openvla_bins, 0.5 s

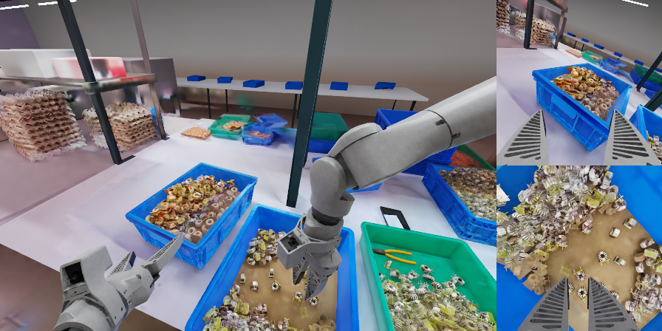R 139 311 510, -6 88 47, -44 -44 78, 35. L -232 206 503, 0 -13 99, 94 -34 -5, 119. Base. Camera 594, 0 -87 -50

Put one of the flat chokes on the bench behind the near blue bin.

125 129 129 129 127 128 76 128 128 128 128 128 128 253 128 128 128
